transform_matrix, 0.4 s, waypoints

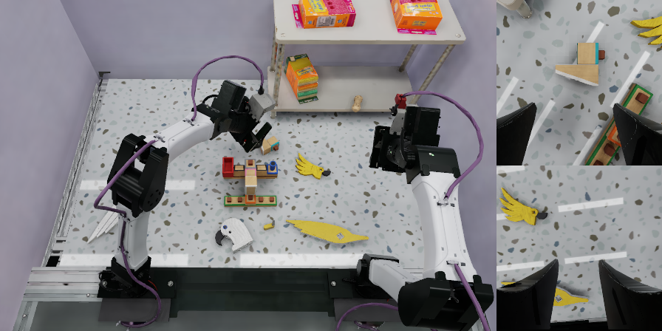R 269 -329 216, 64 -5 -77, -12 -99 -3, 44. L 425 -1 99, 38 -60 -71, -84 -54 0, 86. Camera -170 15 961, 49 0 -87, 0 -100 1
right matrix: 0.763 -0.115 0.636 0.269 -0.107 -0.993 -0.052 -0.329 0.638 -0.028 -0.770 0.216; gripper: 0.044
left matrix: 0.382 -0.843 0.380 0.425 -0.594 -0.539 -0.598 -0.001 0.708 0.003 -0.706 0.099; gripper: 0.086

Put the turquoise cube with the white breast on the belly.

right matrix: 0.755 -0.134 0.641 0.271 -0.104 -0.991 -0.085 -0.335 0.647 -0.002 -0.762 0.219; gripper: 0.045
left matrix: 0.381 -0.844 0.377 0.436 -0.597 -0.536 -0.597 -0.021 0.706 0.002 -0.708 0.061
